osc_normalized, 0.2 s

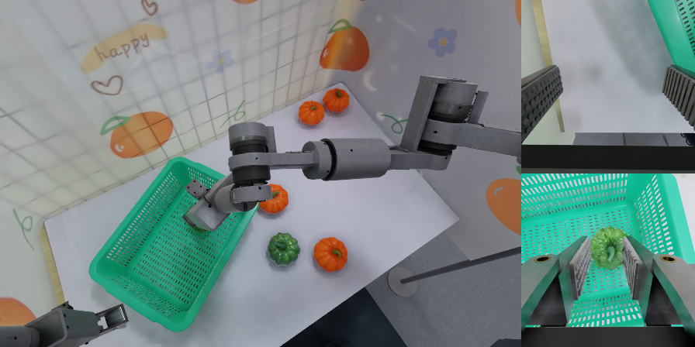R 502 159 168, 44 18 -88, 35 -94 -2, 27. L 376 435 143, 1 0 -100, -2 -100 0, 81. Camera 239 162 775, 39 -23 -89, -52 -86 0

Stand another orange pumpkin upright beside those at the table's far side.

[-0.003, 0.005, 0.004, 0.000, 0.005, -0.001, 0.27, 0.000, 0.000, 0.000, 0.000, 0.000, 0.000, -1.00]
